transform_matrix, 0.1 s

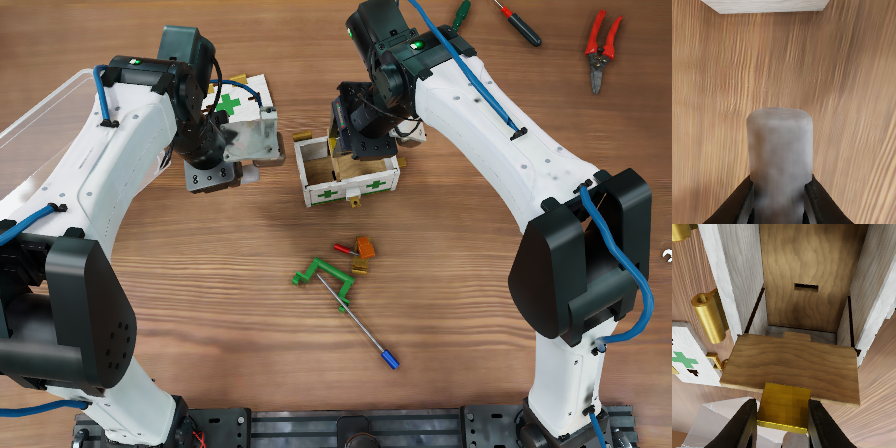R 397 17 126, 6 44 -90, -97 -18 -15, 24. L 359 173 107, 4 -18 -98, -99 -16 -1, 20. Camera 62 27 786, 31 0 -95, -2 -100 0
right matrix: 0.232 -0.971 0.060 0.397 -0.880 -0.183 0.439 0.017 -0.415 -0.154 -0.896 0.126; gripper: 0.024
left matrix: 0.155 -0.987 0.036 0.359 -0.970 -0.159 -0.183 0.173 0.187 -0.007 -0.982 0.107; gripper: 0.020

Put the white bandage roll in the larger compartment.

right matrix: 0.235 -0.970 0.066 0.398 -0.876 -0.182 0.446 0.015 -0.421 -0.163 -0.893 0.130; gripper: 0.019
left matrix: 0.155 -0.987 0.037 0.359 -0.970 -0.159 -0.183 0.173 0.186 -0.007 -0.982 0.108; gripper: 0.015
